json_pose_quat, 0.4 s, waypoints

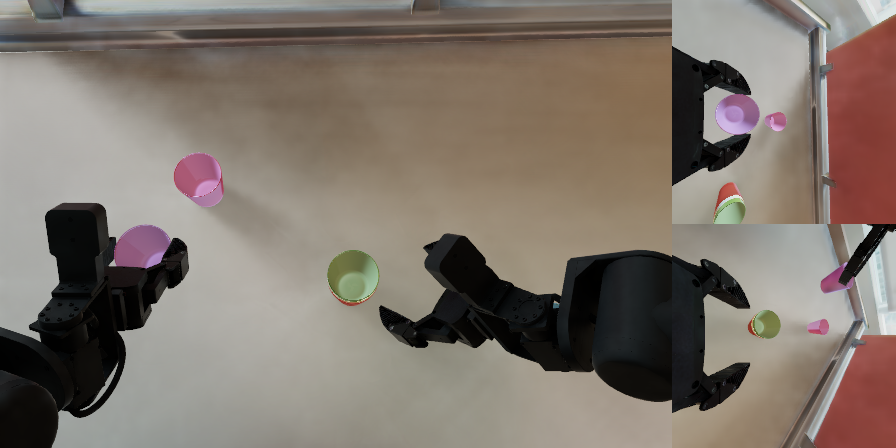R 330 -60 148, 41 50 -76, 78 -63 0, 98. L 371 284 207, 64 -3 -77, -4 -100 0, 75. Camera 161 40 971, 29 -1 -96, -3 -100 0
{"right": {"position": [0.330, -0.060, 0.148], "rotation": [0.147, -0.846, -0.407, -0.311], "gripper": 0.098}, "left": {"position": [0.371, 0.284, 0.207], "rotation": [0.007, 0.940, -0.019, 0.342], "gripper": 0.075}}

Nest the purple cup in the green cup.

{"right": {"position": [0.292, -0.200, 0.126], "rotation": [0.119, -0.880, -0.328, -0.322]}, "left": {"position": [0.360, 0.135, 0.207], "rotation": [0.087, 0.910, -0.235, 0.330], "gripper": 0.034}}
